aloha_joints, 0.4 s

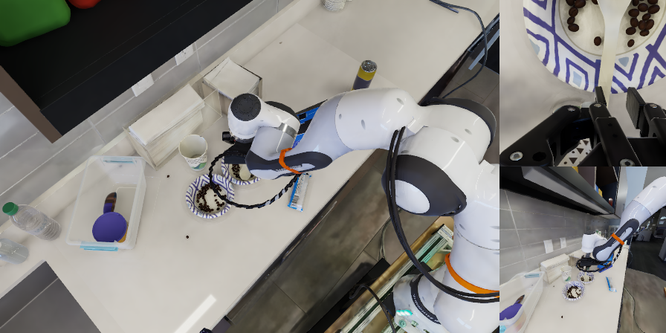R joints 5 29 4 -110 -26 150 69, 675 79 63, 25 -15 -96, 63 77 4, 26. Camera 210 430 1043, 35 -28 -89, -64 -77 -1
[0.079, 0.510, 0.072, -1.915, -0.457, 2.617, 1.198, 0.30]

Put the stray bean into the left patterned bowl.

[0.120, 0.413, 0.160, -1.965, -0.385, 2.523, 1.159, 0.30]
